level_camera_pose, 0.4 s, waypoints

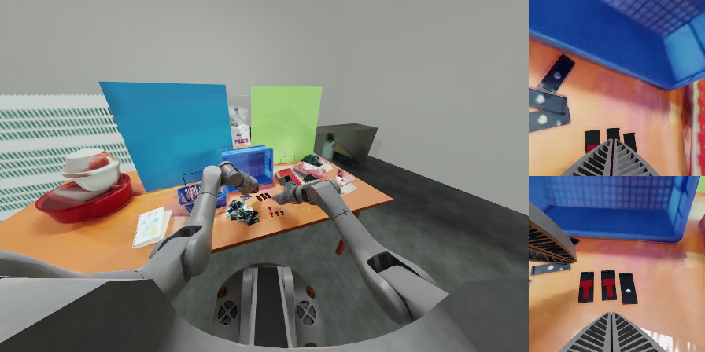R 54 531 675, -41 62 67, 86 0 52, 0. L -43 520 727, 30 71 64, 72 -60 33, 0. Base. Camera 588, 0 50 87, 100 -1 0
R513633419459562567586500552000 L489630432530571564572440533000 B500500500

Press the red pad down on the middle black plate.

R514632419459562567586500552000 L490630432531571564572439533000
